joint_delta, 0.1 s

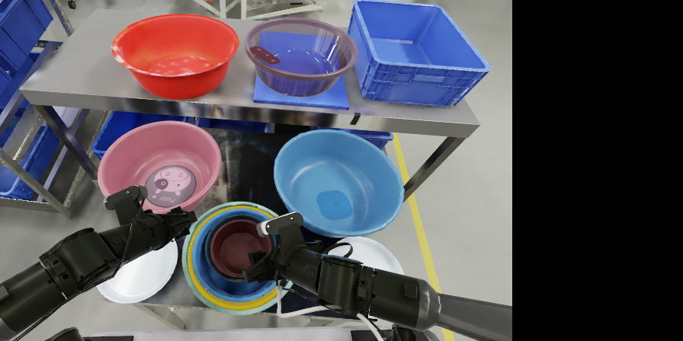R joints 68 72 -49 -28 43 63, 179 -44 156, 47 36 -81, -40 90 17, 54. L joints -42 58 -41 18 39 -69, 232 150 183, 60 -27 -76, -15 89 -43, 53. Camera -14 8 701, 60 -4 -80, -1 -100 4

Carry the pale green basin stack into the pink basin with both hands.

R416450575533401538501 L432500579579451456501
